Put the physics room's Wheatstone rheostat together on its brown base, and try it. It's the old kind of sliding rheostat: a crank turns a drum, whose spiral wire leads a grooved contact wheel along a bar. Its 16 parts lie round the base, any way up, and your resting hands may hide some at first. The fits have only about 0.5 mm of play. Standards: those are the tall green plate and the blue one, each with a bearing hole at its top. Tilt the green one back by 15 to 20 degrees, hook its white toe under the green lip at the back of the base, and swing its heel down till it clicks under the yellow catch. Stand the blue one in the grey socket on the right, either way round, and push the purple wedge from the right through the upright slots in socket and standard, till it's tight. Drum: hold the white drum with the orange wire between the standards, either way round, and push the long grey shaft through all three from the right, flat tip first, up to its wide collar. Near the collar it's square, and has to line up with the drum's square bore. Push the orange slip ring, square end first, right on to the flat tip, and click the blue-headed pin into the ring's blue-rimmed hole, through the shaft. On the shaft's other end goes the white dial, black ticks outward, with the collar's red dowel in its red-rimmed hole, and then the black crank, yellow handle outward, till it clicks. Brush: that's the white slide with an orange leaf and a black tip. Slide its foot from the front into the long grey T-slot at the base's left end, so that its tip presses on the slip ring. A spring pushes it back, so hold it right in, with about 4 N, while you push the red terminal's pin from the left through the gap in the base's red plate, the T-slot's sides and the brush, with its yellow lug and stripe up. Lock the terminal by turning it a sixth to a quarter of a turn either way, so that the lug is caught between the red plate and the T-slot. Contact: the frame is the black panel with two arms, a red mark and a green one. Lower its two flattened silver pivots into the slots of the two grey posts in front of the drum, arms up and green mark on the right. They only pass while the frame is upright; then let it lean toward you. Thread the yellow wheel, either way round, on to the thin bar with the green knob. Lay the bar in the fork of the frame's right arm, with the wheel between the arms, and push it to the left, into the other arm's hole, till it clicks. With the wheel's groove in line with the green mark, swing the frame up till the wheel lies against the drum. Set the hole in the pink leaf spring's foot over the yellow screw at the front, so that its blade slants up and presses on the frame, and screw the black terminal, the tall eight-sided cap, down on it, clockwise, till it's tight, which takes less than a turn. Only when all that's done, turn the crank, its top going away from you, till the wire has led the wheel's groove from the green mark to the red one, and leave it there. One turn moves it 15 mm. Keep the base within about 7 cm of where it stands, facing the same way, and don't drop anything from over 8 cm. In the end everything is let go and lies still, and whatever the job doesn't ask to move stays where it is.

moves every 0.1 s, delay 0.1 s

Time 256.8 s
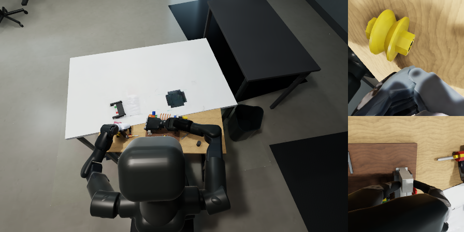C562 R464767365478598498402478504016e557713338 L431776362548571448526545585021e394742302

R501500502 L494483538485504502490
R501500502 L505485539488501500490
R501500502 L513489537490500499490
R501500502 L527493529491500499490
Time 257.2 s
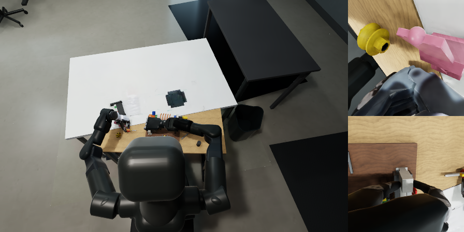C562 R464767365478598498402478504016e557713338 L428775374546559434527562574021e400726319

R501500502 L537496522491500499490e549469537
R501500502 L540496513494502499490e537477526
R501500502 L533494509
R501500502 L527493505
